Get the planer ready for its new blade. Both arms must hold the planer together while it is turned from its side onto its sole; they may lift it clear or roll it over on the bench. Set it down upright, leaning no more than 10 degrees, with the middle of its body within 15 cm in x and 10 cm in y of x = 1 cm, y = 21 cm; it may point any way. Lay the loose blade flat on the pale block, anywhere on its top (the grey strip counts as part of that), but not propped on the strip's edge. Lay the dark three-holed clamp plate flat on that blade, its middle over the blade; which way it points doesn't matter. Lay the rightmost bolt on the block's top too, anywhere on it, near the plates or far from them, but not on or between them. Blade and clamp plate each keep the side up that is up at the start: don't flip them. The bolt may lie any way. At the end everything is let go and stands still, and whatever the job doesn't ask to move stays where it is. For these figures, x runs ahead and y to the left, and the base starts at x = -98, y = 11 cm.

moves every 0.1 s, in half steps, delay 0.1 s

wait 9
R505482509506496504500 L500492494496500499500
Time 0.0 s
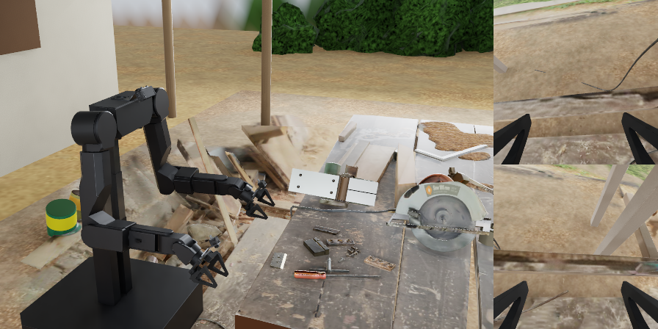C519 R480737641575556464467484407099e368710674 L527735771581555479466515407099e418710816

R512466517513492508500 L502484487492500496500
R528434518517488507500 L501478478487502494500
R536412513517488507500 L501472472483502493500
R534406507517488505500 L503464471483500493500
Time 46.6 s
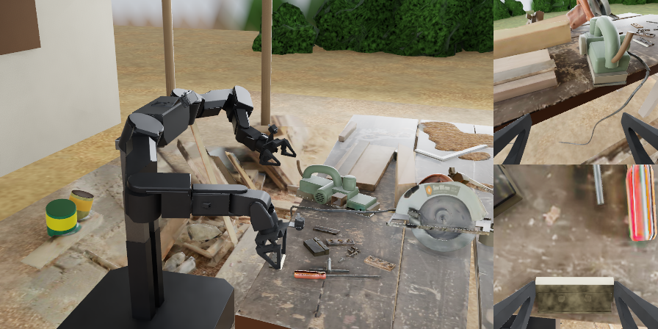C519 R524687588533594492477500403081e431629586 L541669747573528438434508425098e495625844

R500414502
R500386502
R503412495498500492490
R499460490498502492490
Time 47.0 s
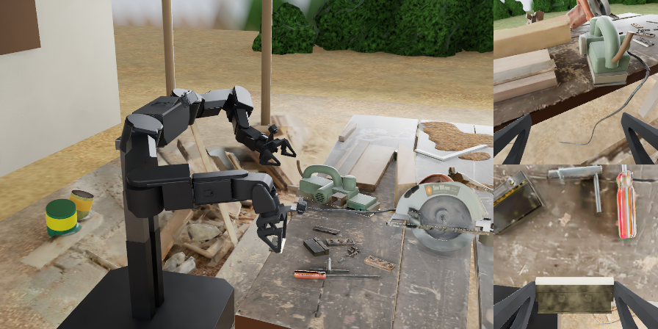C519 R525673589533594493478501402081e431625586 L541669747573528438434508425098e495625844

R487498491
R486504493
R486504493
R486504493
R485504491
R485504491
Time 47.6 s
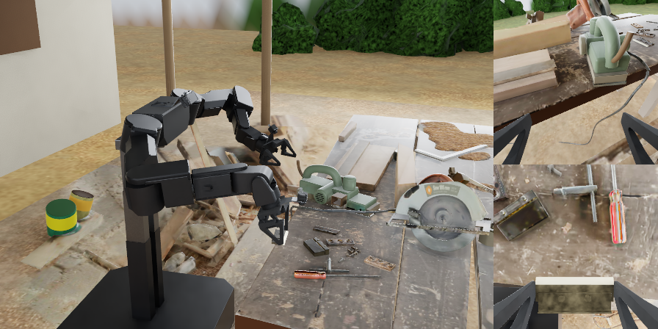C519 R525669589535593493478501402081e431624586 L541669747573528438434508425098e495625844

R490504494
R493504498
R493504498
R493504498
R493504498
R493504498
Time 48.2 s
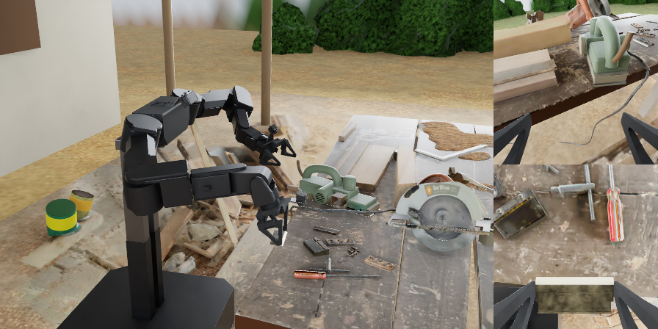C519 R524670588534594493478501403081e430624586 L541669747573528438434508425098e495625844

R495502497
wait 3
B505502502
B509504503
B513507503
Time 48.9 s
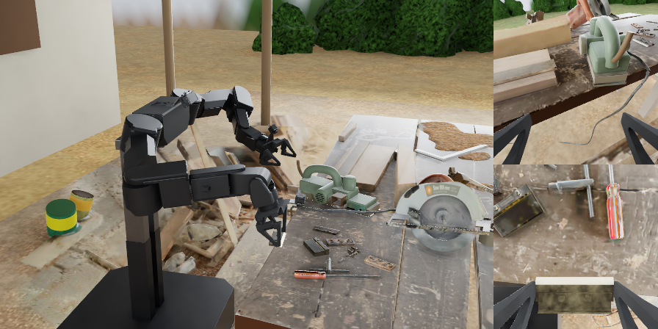C519 R524670588534594493477500403081e430624586 L542669747573528438434508425098e495625845

R500496502 B516509504
B518510505
B518510505
B518510505
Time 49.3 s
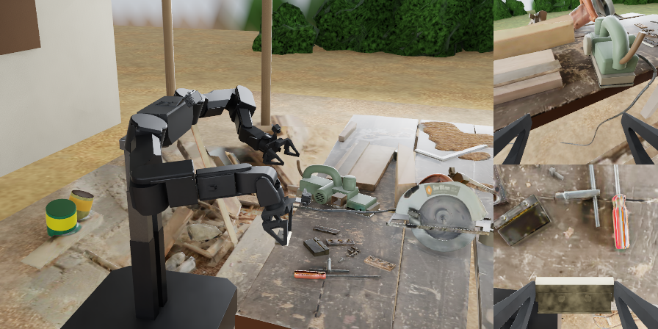C519 R529670590534594493478500402081e434624587 L545669749574528439434508425098e498625846

B518510505
B518510505
B518509505
B518509505
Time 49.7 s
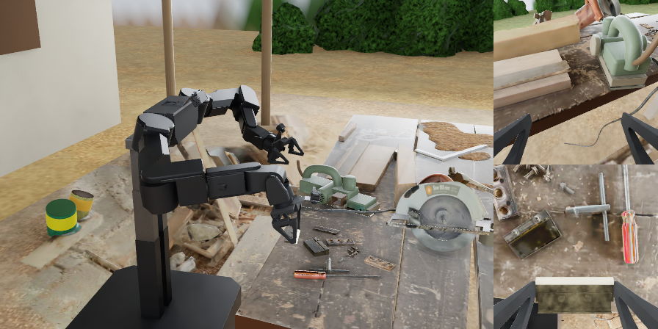C519 R536670593534594493479501402081e441624588 L551669752574528440435508424098e502625848

B518509504
B518510504
B518510504
B518510505
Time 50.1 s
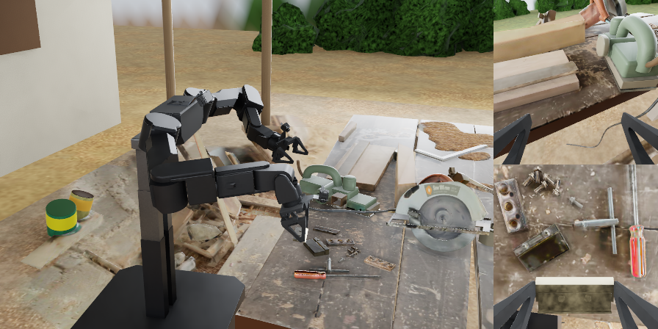C519 R542670595534594494480501402081e448624590 L555669755575528440436508424098e506625850

B518510505
B518510505
B518510505
B518510505
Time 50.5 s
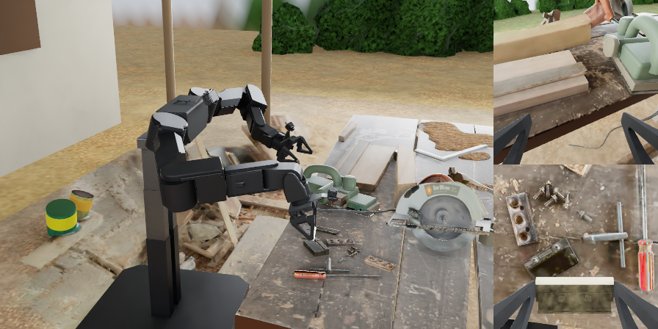C519 R547670597534594494481501402081e453624591 L559669757575528441437508423098e509625852

B518510505
B518510505
B518509504
B518509504
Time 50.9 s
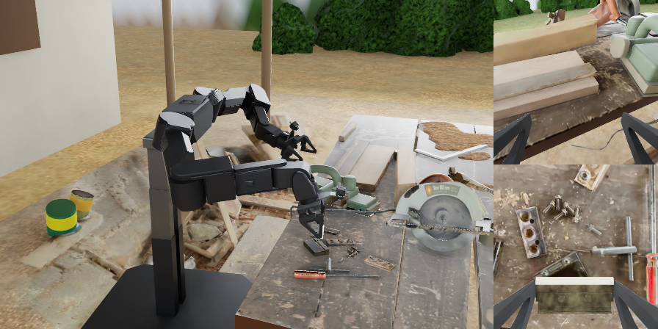C519 R554670600534594494482501402081e460624593 L565669760576528442437508422098e513625855

B518509505
B518510505
B518510505
B518510505
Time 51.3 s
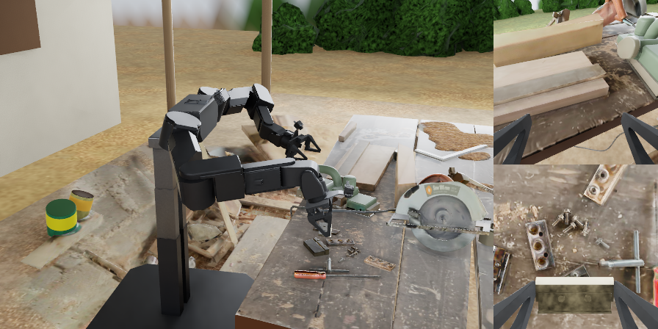C519 R559670602534594494483501401081e465624595 L569669762577528442438508422098e517625857

B518510505
B518510504
B513507503
B509505502
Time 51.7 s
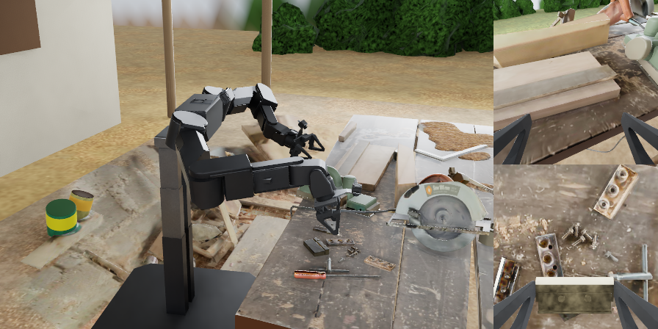C519 R565670605535594495484501401081e471624596 L573669765577528443439508421098e520625859

B505503501
hold
hold
hold
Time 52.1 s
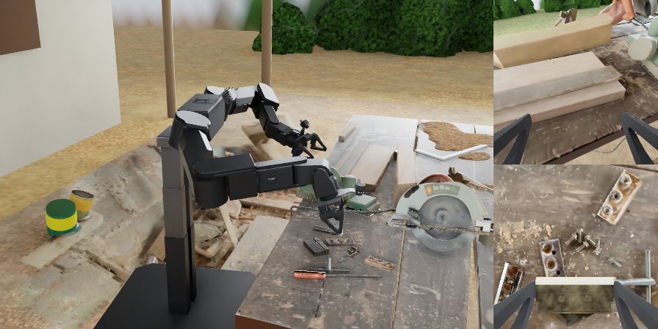C519 R567670606535594495484501401081e474624597 L575669766577528443439508421098e522625860

R511488526500496502490
R520476551500492500490
R526476550500490498490
R532470563499488496490
R532468565500492498490
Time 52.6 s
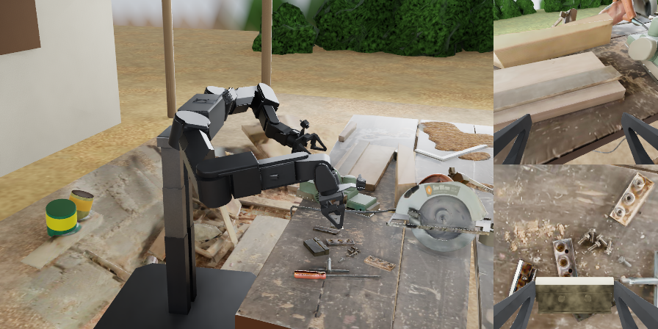C519 R569668611533594496486501401081e476623598 L575669766577528443439508421098e522625860

R537462579500488498490e550474515
R529472558497488496490e537470512
R522478553498490500490
R521482561500492502490
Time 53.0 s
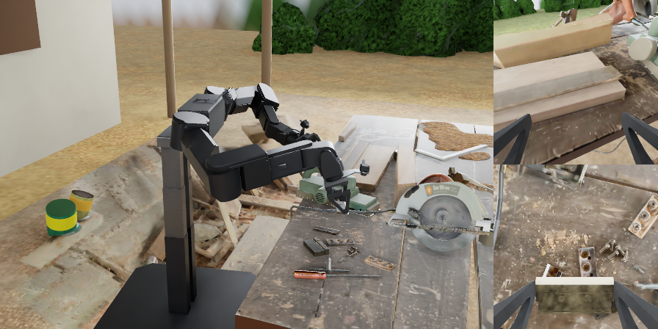C519 R573661621535594497489500401081e484619600 L575669766577528443439508421098e522625860

R534472583500486500490
R524476563498488500490e538468517
R522478555498490500490e536462518
R523474557498492500490
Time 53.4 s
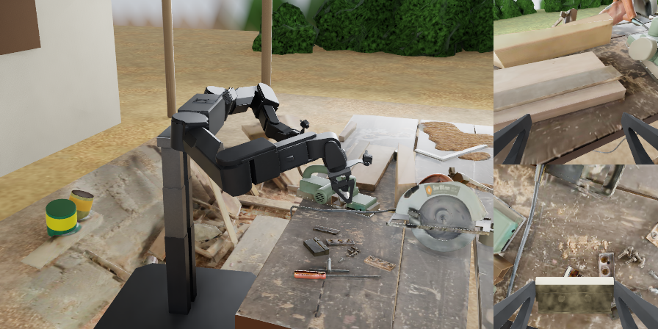C519 R577657632534594498494500400081e490616603 L575669766577528443439508421098e522625860

R530470578500488500490
R521482561500488502490
R519480558500490500490e535460524
R521478561498492502490e538450530
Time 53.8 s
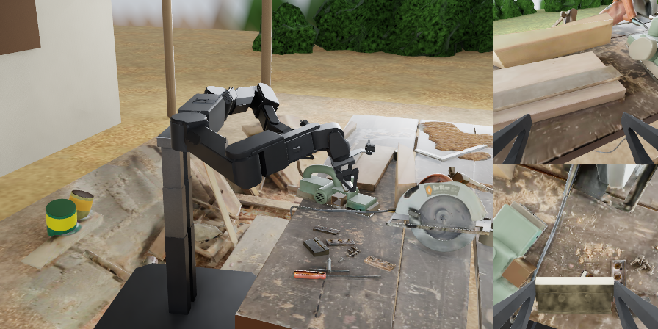C519 R581653642535594501499502400081e496613606 L575669766577528443439508421098e522625860

R530466574494488501490
R523480557498490500490
R520490551500494502490
R522486555500496502490e537460536
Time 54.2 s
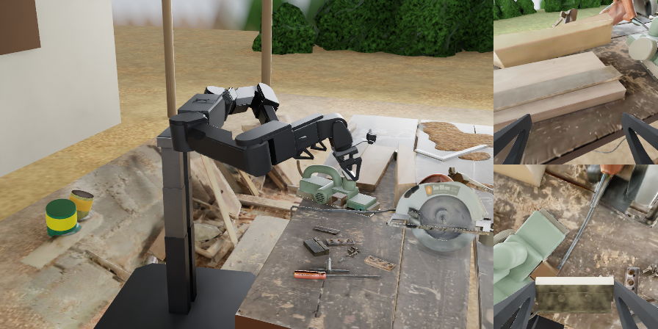C519 R585648653535594502505500400081e503606612 L575669766577528443439508421098e522625860

R532480577498490500490e550450550
R525478550494492499490
R523490549498494500490
R524498555500494502490
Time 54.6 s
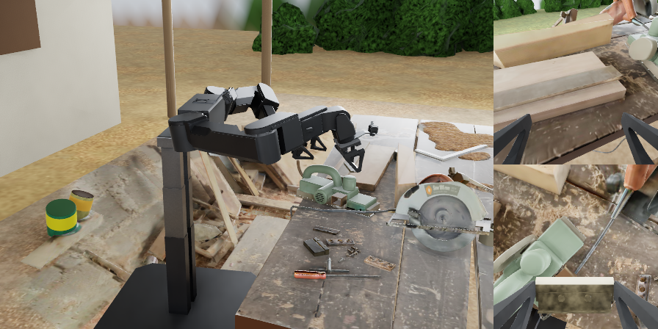C519 R589645663535594504509500400081e509601618 L575669766577528443439508421098e522625860

R530496578498490502490e546470555
R521496557498492502490e532466543
R523492547496494499490
R528494552500496500490
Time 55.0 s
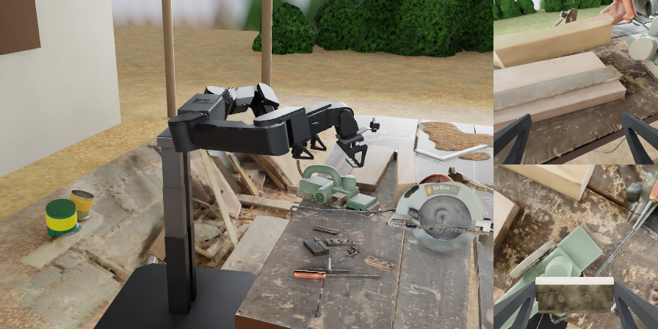C519 R593644675534594506514501401081e517597626 L575669766577528443439508421098e521625860

R532500576498492502490
R521502559498492500490
R519504551500494500490
R524506555500496502490e530480552
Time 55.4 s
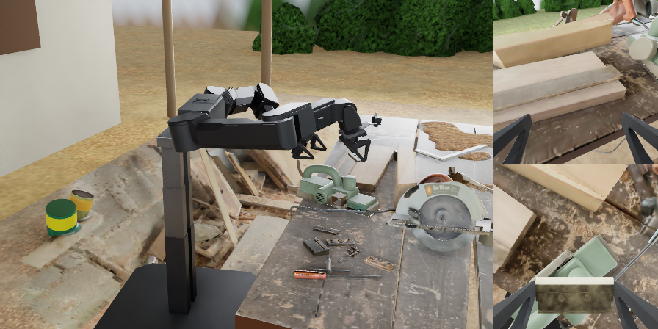C519 R597644685534594507519500402081e522596633 L575669766577528443439508421098e521625860

R530506578498492502490e539478570
R520502555494492501490
R523500549498496498490
R529506550500496498490
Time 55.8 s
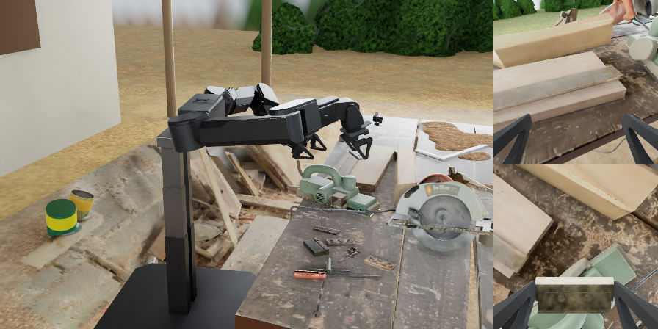C519 R601646696532594509523501403081e528595643 L575669767577528443439508421098e521625860

R531516574498492498490
R518514556498494500490
R517528550498494502490
R525534550498494502490
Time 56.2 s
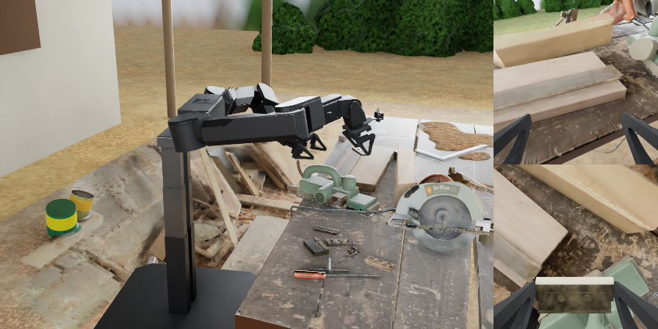C519 R604646706533594510527501404081e532595650 L575669767577528443439508421098e521625860

R528542568498494500490
R517530552
R516534544498494502490
R524540544498494500490
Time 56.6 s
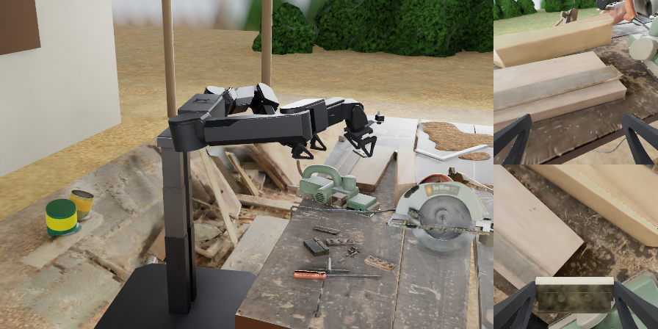C519 R608651717532594512532501405081e537599660 L575669767577528443439508421098e521625860

R527552560498496500490
R513542549496496503490
R515540540496496501490
R523542541496496499490
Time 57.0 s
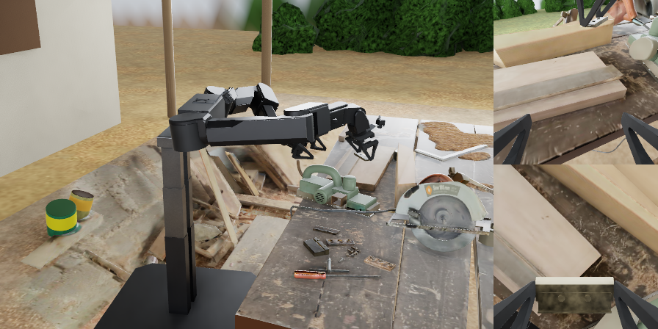C519 R611657726532594514535502406081e540603667 L575669767578528443439508421098e521625860

R522556553496494501490
R514570554496494501490
R513572540496498501490
R509572517
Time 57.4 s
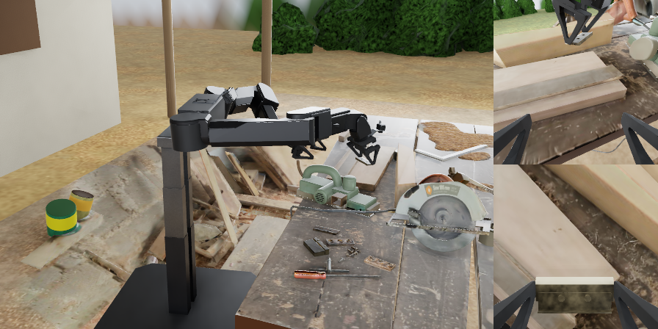C519 R615668735532594515539502408081e543609676 L575669767578528443439508421098e521625860

R505568505
R500554502
R499542504
R499528508
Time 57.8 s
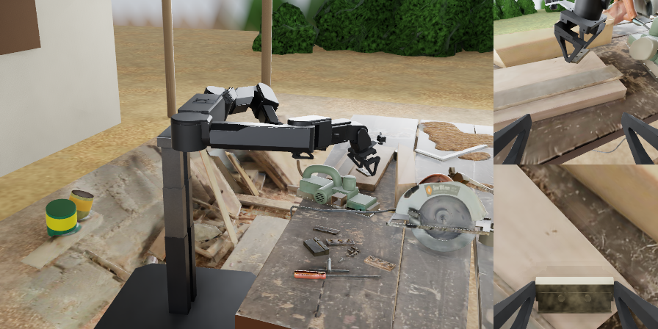C519 R616678735531594514537502407081e544615679 L575669767578528443439508421098e521625860

R499524508e501522508
R499522508e501522508
R495520515
R496510513500498502516
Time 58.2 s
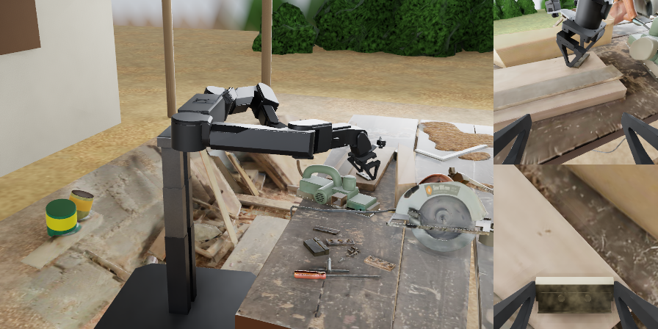C519 R617680734532594513538500407081e544618679 L575669767578528443439508421098e521625860

R496508513500498500516
R496508513500498500512
R496508513
R496508511
